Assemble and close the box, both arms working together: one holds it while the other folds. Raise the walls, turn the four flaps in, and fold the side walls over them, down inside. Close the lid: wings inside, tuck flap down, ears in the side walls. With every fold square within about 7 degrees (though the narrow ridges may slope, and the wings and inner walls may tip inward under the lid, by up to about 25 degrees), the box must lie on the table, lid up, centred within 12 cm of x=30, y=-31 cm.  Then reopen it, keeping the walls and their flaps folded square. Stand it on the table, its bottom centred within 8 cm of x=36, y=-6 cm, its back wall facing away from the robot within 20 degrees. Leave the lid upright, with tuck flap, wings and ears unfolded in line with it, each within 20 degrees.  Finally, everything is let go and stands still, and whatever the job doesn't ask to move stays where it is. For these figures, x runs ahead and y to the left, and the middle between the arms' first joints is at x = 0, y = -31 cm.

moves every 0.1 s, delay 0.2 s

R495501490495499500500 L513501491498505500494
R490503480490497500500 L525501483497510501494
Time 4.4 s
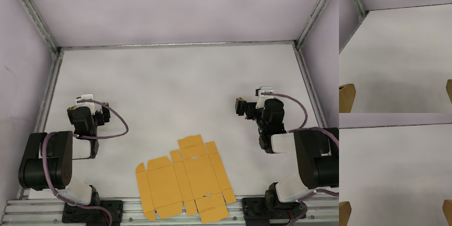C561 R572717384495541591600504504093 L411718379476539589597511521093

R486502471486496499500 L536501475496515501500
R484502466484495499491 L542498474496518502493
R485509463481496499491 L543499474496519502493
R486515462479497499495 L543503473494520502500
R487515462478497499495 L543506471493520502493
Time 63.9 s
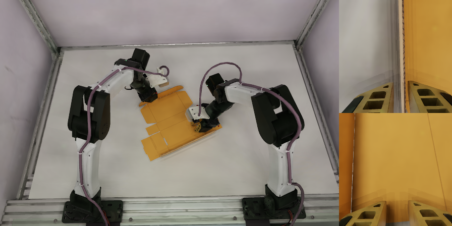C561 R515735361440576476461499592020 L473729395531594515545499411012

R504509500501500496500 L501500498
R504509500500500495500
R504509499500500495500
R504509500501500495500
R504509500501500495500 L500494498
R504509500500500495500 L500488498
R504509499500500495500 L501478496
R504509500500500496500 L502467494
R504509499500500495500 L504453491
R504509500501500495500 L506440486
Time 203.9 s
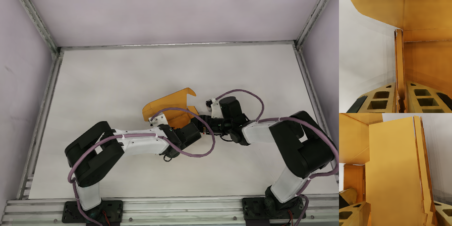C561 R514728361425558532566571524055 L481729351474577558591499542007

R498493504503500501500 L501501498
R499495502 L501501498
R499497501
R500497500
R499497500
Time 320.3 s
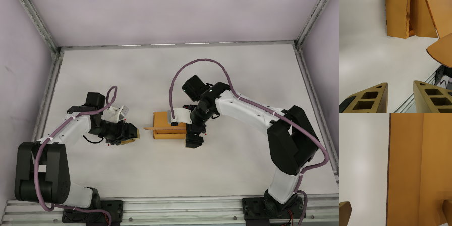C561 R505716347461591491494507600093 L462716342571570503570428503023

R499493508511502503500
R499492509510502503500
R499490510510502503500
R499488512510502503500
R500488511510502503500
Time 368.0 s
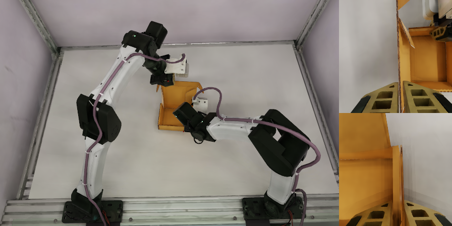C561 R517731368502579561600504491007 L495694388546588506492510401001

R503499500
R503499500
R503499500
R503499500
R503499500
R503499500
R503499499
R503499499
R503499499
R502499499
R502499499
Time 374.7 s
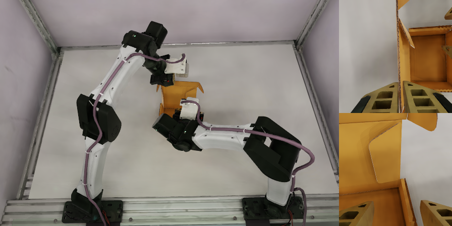C561 R512712368523547585597496476046 L495694388546588506493510401001

R501501507515508494500
R502505509511506495500
R502506510508505496500
R503506507506504496500
R503507507504503495500
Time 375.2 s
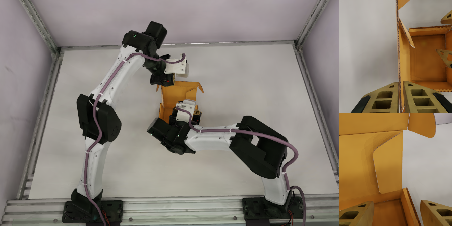C561 R510712370529534589595497470046 L495694388546588506493510401001

R505508507503503495500
R505510509502504494500
R506512510502504494500
R507512509502504494500
R509511506502503494500
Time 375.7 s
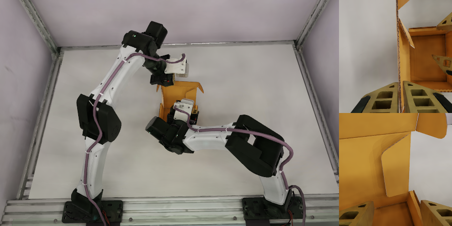C561 R508713373529532590595499470046 L495694388546588506493510401001

R509510504502503494500
R509510502501503494500
R510511501501503494500
R511512500500504493500
R511512500500504493500
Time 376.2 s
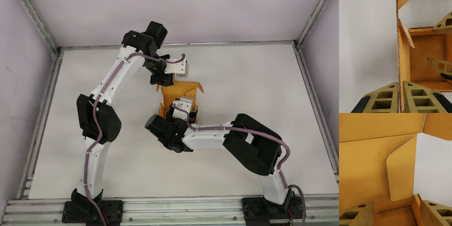C561 R507713374529531591595500470046 L495694388546588506493510401001

R510510500500503494500
R508505500500502496500
R506501499501502497500
R504501498
R503502498
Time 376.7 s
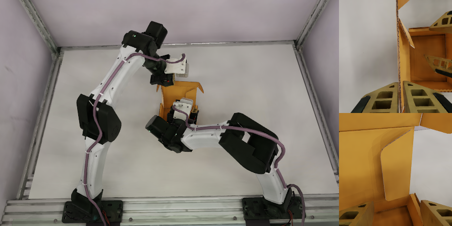C561 R509715375532529590594496467046 L495694388546588506492510401002

R502503498
R501504498
R501503498
R501503499
R500502499
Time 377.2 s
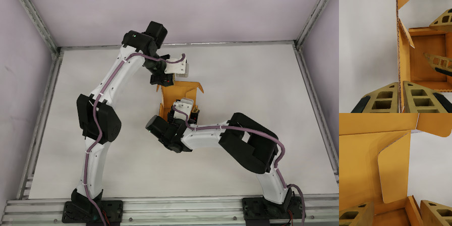C561 R510715375533528590594496466046 L495694388546588506492510401002

R500502499
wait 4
R501501506
R503502512502500499500
R503503512
R503501515
R501497515502499502500
R499494513503499503500
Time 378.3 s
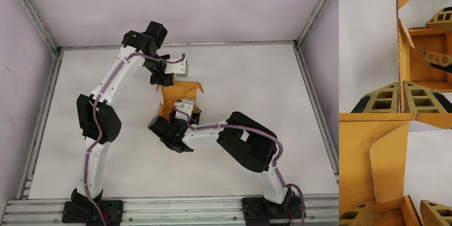C561 R512717376535528590594492466046 L495694388546588506492510401002

R499495513502499504500
R498496512502499504500
R499496510502498504500
R502496508502499505500
R503496507501499505500
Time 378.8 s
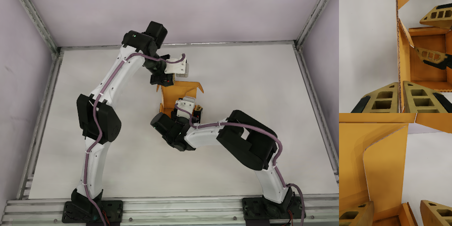C561 R514717378536526590593490466046 L495694388546588506493510401002

R505495507501499504500
R504494507501499504500
R501492508501499505500
R494488507502498507500
R491488507502498507500
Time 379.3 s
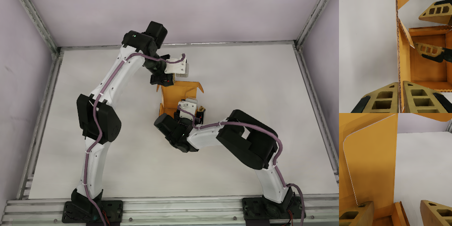C561 R516720378537526589593489465046 L495694388546588506493511401001

R492488507502498507500
R492487507502498507500
R492487507502498507500
R492488506502498507500
R492488505502498507500
R493488504503499506500
R494489504503500505500 L500500498
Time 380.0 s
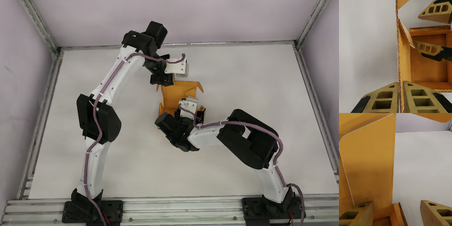C561 R517720379536527589593489466046 L495694388546589507493511401001

R496491503503500504500 L500500497
R497494502502501502500 L500500497
R498495502 L500500497
R499496501 L500500497
L500501496
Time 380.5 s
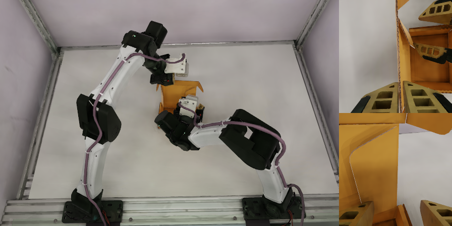C561 R515717380533527590594494467046 L495694389546589507493512401001

R503501499 L500501496
R504503498 L500501496
R504504497 L500500496
R504504497 L500500495
R504504498 L500501495
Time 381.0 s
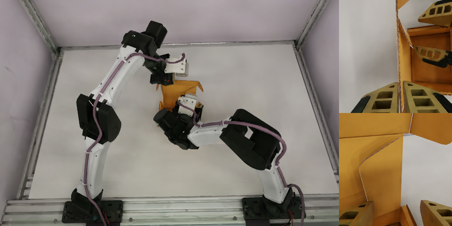C561 R514716381533527591594496467046 L495694389546588507493512401001

R504504498 L500501496
R503503495499500497500 L500499496
R502502492 L500497496
R500501488499500497500 L500497496
R499500484499500497500 L500498496
R500500485499500496500 L500498496
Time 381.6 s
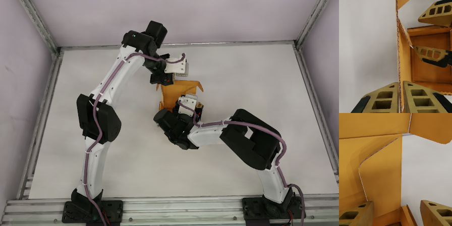C561 R514716381533527590594497466046 L495694389546589507493512401001

R496500488499500496500 L500498497
R495500492499500496500 L500498497
R493500494499500496500 L500498497
R491501496499500496500 L500498497
R491504496499500496500 L500498497
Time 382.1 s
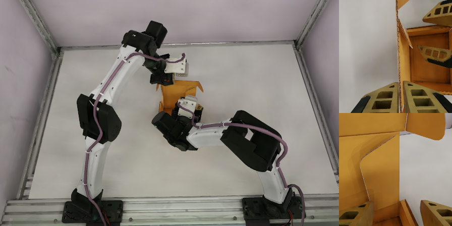C561 R513715378533527590594498466046 L495694388546589507493511401001

R492507497499500495500 L500498497
R495511495498500494500 L500498497
R497514495497499493500 L500498497
R499516494497499492500 L500498497
R499516494497499492500 L500498497
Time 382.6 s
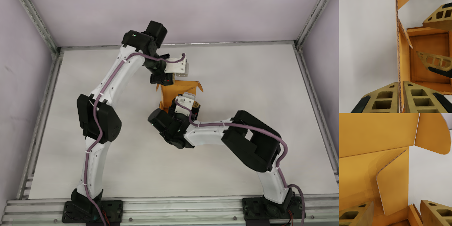C561 R510711379533526591594502465046 L495694388546589507493511401002

R499516494497499492500 L500498497
R499517494497499492500 L500498497
R499516495497499493500 L500498497
R500512496497500494500 L500498497
R502506498498500496500 L500498497
L500498497
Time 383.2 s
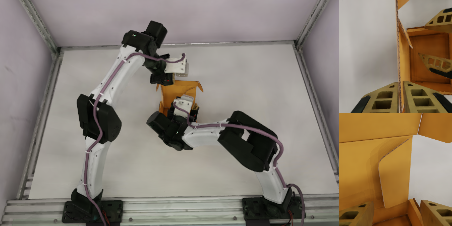C561 R510714378533526591594499466046 L495694388546589507493511401002

R499498501 L500498497
R499498501 L500498497
L500498497
L500498497
L500498497
L500498497
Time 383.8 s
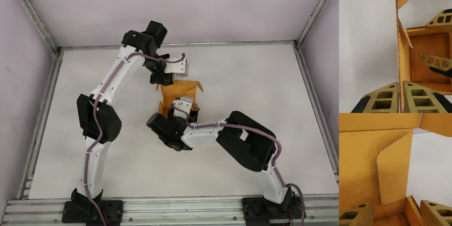C561 R510716378534527590594495466046 L495694388546589507493511401002

R499500503 L500498497
R499500506 L500498497
R499501509 L500498497
R500502511 L500498497
R499503511 L500498497
R500502513501500503500 L500498497
R501501513502501504500 L500498497
R501500512502500505500 L500498497
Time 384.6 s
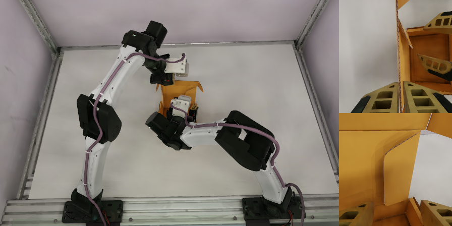C561 R509716379534526590594491467046 L495694388546589507493511401002

R500501510501500505500 L500498497
R500501508501500505500 L500498497
R500502507501500505500 L500498497
R499502507501500505500 L500498497
R499502506501500505500 L500498497
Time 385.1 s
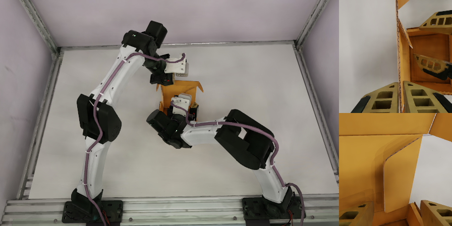C561 R510716381535526590594491466046 L495694388546589507493511401002

R499502506501500505500 L500498497
R499502506500500504500 L500498497
R499502504500499503500 L500498497
R498501502 L500498497
R498501500 L500498497
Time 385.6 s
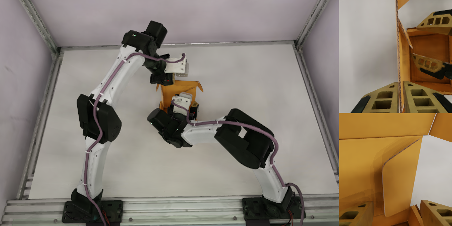C561 R510716382535526590594493466046 L495694388546589507493511401002

L500498497
R501502498 L500498497
R501501498 L500498497
R501501498 L500498497
R501501498 L500498497
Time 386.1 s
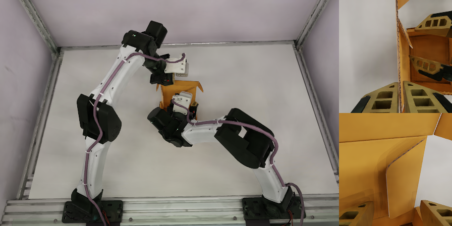C561 R509716383533526591594496467046 L495694388546589507493511401002

R501501498 L500498497
R501501498 L500498497
R501501499 L500498497
R505502500 L500498497
R508502502 L500498497
R509500502 L500498497
R509496503 L500498497
R508493502502501503500 L500498497
R508491501502501504500 L500498497
R507487500502501504500 L500498497
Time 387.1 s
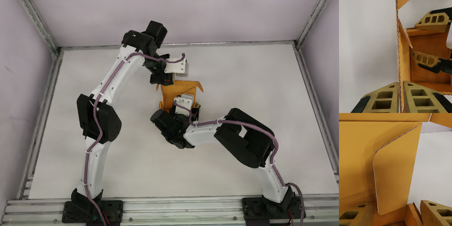C561 R512719382534527590594491467046 L495694388546589507493511401002

R506484499503501505500 L500498497
R506481497504501505500 L500498497
R506478496504501506500 L500497498
R506476495504501506500 L500497498
R505476495505501507500 L500497498
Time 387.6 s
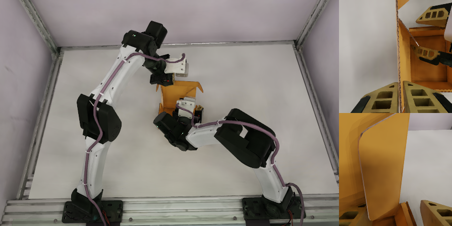C561 R515721380535528589594488467046 L494694388546589506493511401002

R503478496504501506500 L500497498
R504480496504501506500 L500497498
R505481497504501506500 L500497498
R505481497504501505500 L501497498
R504481497504501506500 L501497498
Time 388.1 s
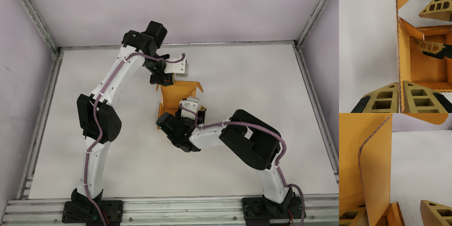C561 R517719379535528589594489467046 L494694388546589506493511401002

R503480498505501506500 L500497498
R502481499505501506500 L500497498
R500481500505501507500 L500497498
R499480501505501507500 L500497498
R499480501505501507500 L500497498
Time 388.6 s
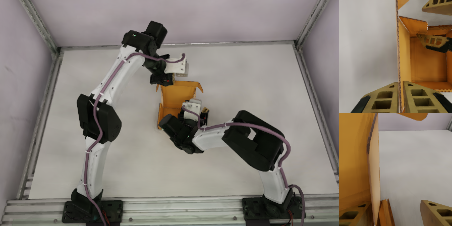C561 R520719377535528589594487467046 L494694388546589506493511401002

R499481501505501507500 L501497498
R498481501505501507500 L500497498
R498484501504501506500 L500497498
R499490501503501504500 L500497498
R500496501 L501497498
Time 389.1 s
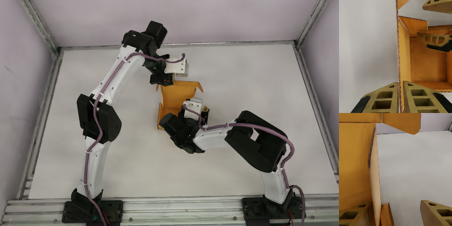C561 R520716377534528590594492467046 L494694388546589506493511401002

L500497498
L500497498
L501497498
L501497498
R496499500 L500497498
R492499499 L500497498
R488497493 L501497498
R485497486 L500497498
